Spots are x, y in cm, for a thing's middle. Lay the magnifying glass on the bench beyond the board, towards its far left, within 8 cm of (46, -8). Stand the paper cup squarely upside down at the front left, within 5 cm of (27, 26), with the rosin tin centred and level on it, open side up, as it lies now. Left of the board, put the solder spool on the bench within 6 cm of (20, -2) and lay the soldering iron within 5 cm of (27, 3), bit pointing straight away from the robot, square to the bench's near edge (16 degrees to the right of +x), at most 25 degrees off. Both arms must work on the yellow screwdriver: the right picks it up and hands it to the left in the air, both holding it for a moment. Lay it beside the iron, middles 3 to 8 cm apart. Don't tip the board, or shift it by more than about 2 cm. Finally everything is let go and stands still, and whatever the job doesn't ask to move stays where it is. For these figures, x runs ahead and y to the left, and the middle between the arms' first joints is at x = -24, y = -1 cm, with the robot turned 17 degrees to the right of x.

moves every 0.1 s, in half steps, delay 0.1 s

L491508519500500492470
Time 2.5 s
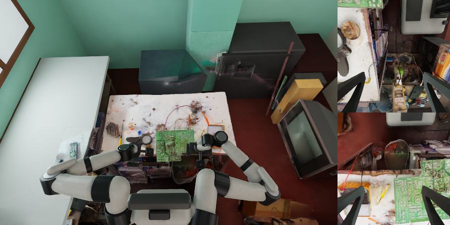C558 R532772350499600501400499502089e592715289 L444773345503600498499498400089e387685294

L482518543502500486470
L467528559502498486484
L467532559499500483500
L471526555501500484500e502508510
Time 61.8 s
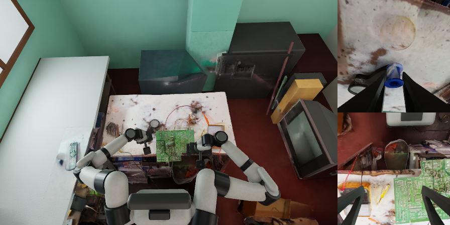C558 R532772350499600501400499502089e592715289 L450799386493597524404499473025e399717311

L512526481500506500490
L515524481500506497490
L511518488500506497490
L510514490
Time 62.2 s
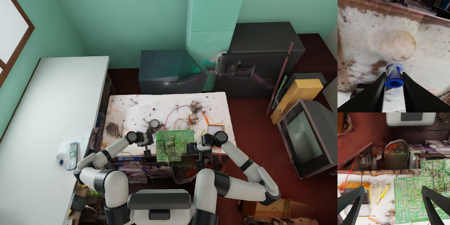C558 R532772350499600501400499502089e592715289 L452803383493597525403499477025e399719310

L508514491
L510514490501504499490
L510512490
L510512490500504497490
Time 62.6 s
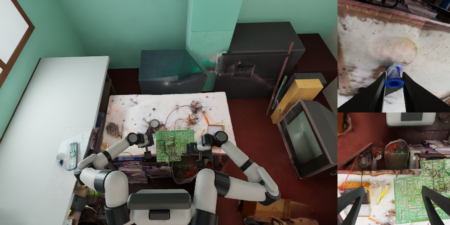C558 R532772350499600501400499502089e592715289 L453805382493597525402499478025e400720310

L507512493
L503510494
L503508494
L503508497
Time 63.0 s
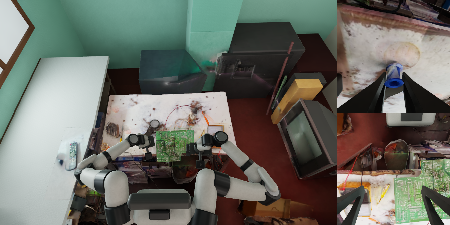C558 R532772350499600501400499502089e592715289 L453805381494597525402500479025e400720310

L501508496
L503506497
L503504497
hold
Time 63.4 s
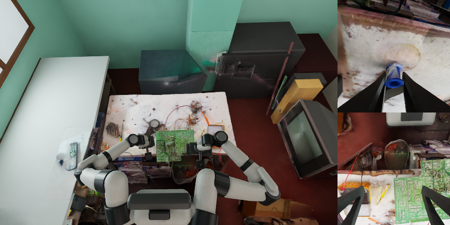C558 R532772350499600501400499502089e592715289 L454806381495597525402500480025e400720310

hold
L500502500500500500525
L500500500500500500525
L500500500500500500522
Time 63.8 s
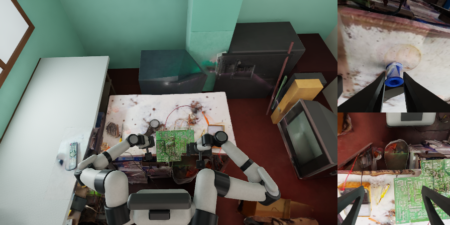C558 R532772350499600501400499502089e592715289 L454806380495597526402500480036e400720310

hold
hold
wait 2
L496476493503510500500
L494450486506518500500
